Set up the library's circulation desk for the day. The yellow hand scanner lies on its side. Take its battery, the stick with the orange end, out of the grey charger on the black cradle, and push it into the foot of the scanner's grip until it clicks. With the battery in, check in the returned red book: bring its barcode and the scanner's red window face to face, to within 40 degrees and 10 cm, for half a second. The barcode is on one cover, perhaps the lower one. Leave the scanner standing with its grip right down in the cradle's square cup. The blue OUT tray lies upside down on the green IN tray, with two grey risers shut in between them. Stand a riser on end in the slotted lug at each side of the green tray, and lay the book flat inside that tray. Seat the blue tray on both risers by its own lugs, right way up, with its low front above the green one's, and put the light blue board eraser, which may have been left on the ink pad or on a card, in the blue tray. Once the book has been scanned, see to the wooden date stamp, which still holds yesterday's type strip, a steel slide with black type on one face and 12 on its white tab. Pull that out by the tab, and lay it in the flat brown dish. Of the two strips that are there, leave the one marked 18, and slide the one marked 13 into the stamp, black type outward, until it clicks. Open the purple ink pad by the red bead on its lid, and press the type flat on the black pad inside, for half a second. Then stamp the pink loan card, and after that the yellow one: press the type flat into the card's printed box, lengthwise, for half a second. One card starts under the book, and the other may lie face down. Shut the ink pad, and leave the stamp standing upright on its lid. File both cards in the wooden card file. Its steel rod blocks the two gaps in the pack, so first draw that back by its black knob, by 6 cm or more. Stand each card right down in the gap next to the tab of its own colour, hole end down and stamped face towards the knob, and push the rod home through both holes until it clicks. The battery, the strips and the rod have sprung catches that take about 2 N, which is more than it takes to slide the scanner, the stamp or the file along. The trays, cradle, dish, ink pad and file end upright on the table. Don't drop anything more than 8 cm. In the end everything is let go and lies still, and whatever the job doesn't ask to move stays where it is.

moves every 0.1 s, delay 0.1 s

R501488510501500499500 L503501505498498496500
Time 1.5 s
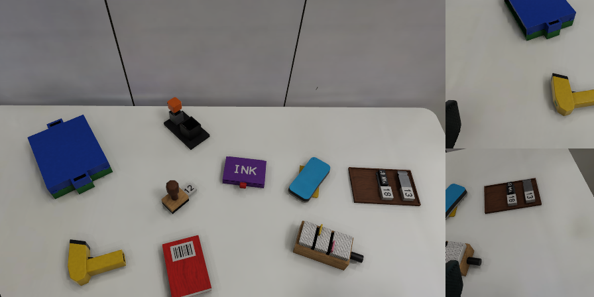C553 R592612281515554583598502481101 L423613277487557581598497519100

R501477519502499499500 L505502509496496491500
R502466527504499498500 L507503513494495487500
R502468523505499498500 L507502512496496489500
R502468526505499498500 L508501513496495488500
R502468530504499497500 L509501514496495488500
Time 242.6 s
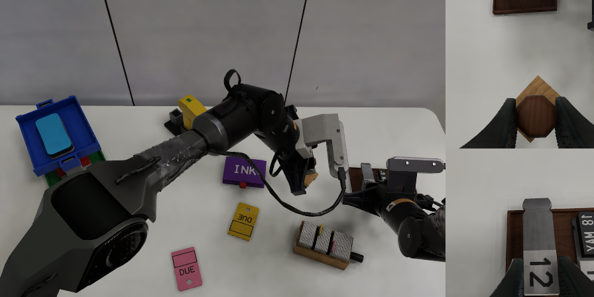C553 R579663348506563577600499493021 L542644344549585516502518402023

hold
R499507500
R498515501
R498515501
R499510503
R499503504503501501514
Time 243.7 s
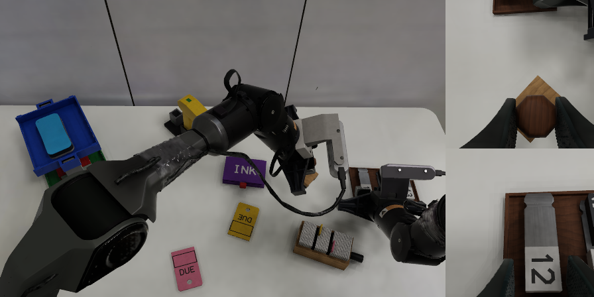C553 R579669348507564576600498493033 L542644344549585516502518402023

R507481495504500501500
R514465488506500501500
R527465488506500500500
R537476491503500499500
R539487493
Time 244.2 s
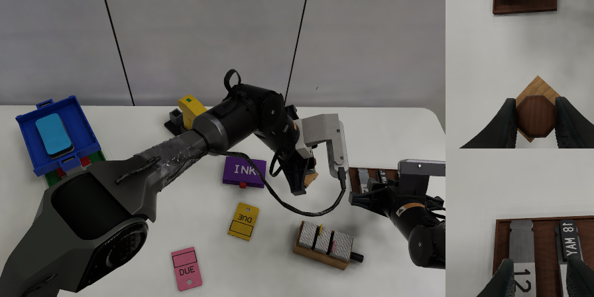C553 R584659347507558581600499492033 L542644344549585516502518402023

R527494494499499499500
R520503490497498499500
R517509488495499499500
R516511486494499500500
R513513485494500500500
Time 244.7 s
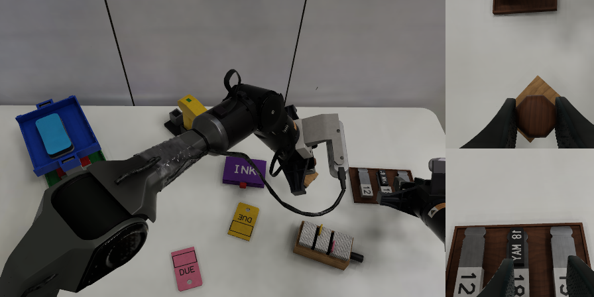C553 R595657346507558582600498493033 L542644344549585516502518402023

R510513485494500500500
R508513487494500500500
R508512488494500500500
R507511488494500501500
R507511488494500501500
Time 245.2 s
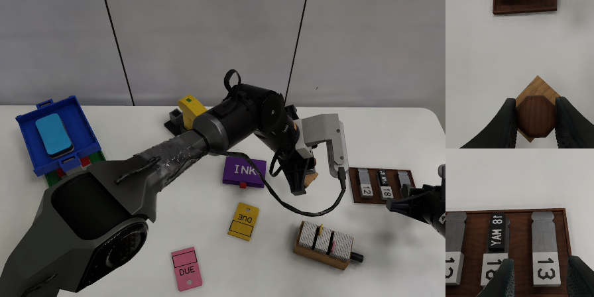C553 R599659343507560579600498493033 L542644344549585516502518402023

R507511489495500500500
R505510491495500500500
R503508492496500500500
R501507493497500500500
R501506494497500500500
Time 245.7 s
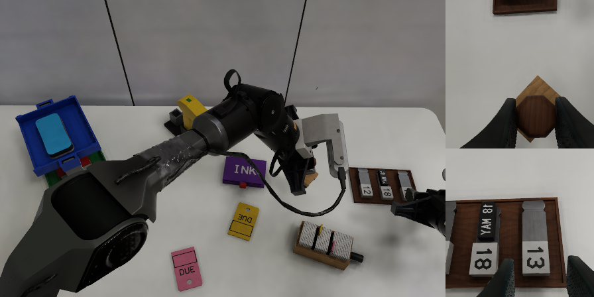C553 R601661341506562578600498494033 L542644344549585516502518402023

R501506494497500500500
R501505494
R500505495
R500504496
R500503497
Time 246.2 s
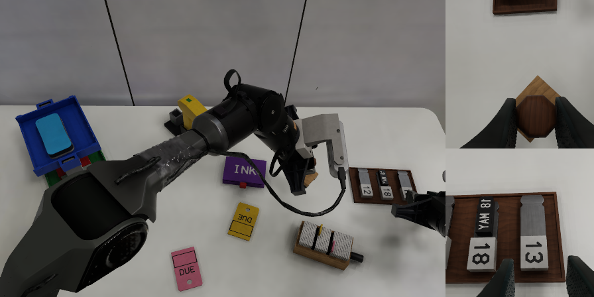C553 R601662340506564577600498494033 L542644344549585516502518402023

R500501498
hold
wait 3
R499499500
R498499500501501500500
R498499500
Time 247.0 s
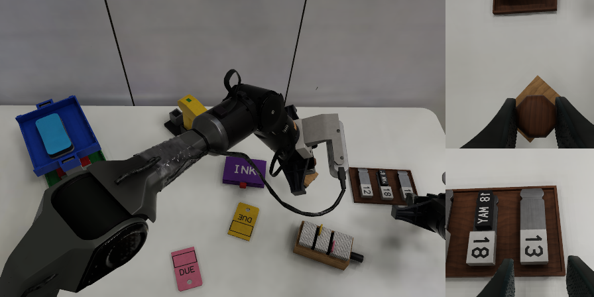C553 R601663339506565576600498494033 L542644344549585516502518402023

R498498501
R499497502
R499497502
R500497502
R500497502
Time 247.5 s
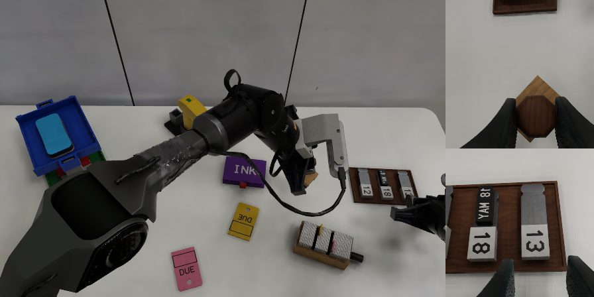C553 R601663339507565576600498493033 L542644344549585516502518402023

R500497502
R500498501
hold
hold
hold
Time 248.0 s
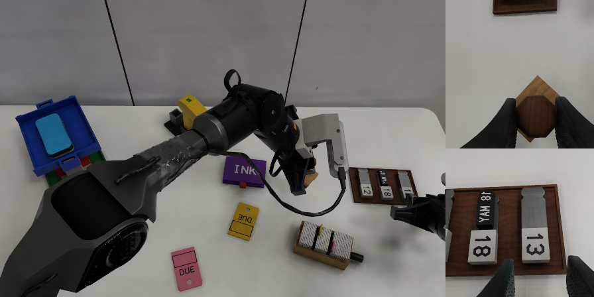C553 R601662339507564576600498493033 L542644344549585516502518402023

hold
R499504506
R499507512
R499509515
R501506513
R501505512
R501506511
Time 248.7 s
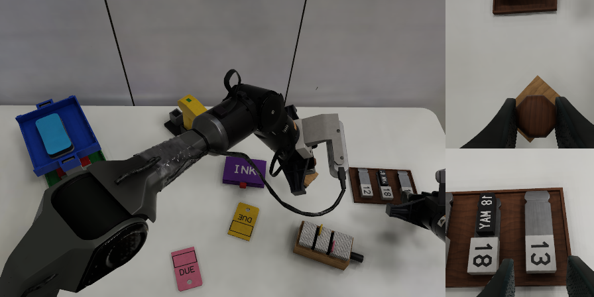C553 R600665342507564576600498493033 L542644344549585516502518402023

R501507511
R502506511
R502506511
R502506511
R501504509
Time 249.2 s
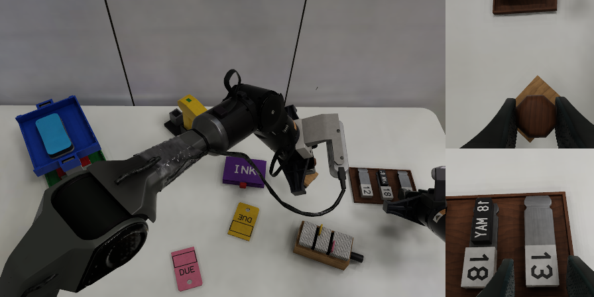C553 R600667345507565576600498493033 L542644344549585516502518402023

R501503507
R501501505
R501501504
R501501504
R501501504500500501467
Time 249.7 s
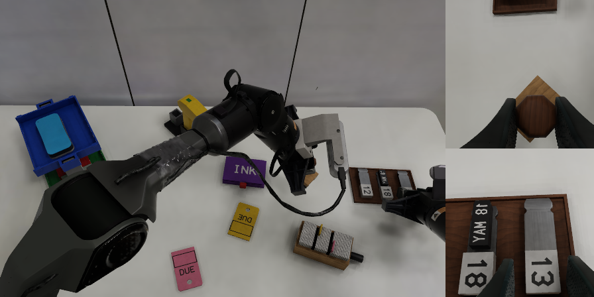C553 R600668346507564576600498493033 L542644344549585516502518402023

R500501503500500501467
R500501501500500501482
hold
hold
hold
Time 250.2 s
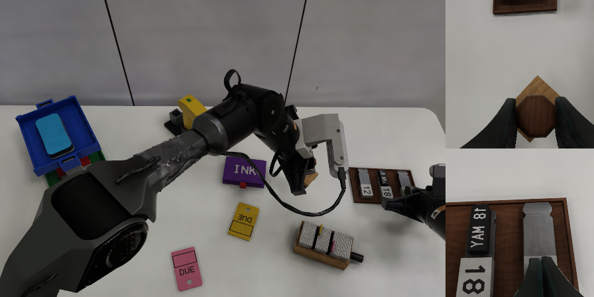C553 R600668347507564576600498493000 L542644344549585516502518402023

hold
hold
hold
hold
hold
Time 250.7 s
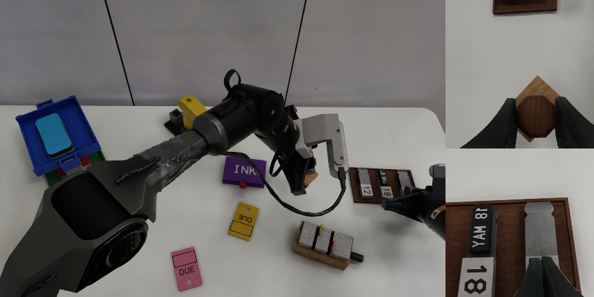C553 R600668347506564576600499493000 L542644344549585516502518402023

R500500500500500500531
R500500500500500500531
R500500500500500500521
hold
hold
hold
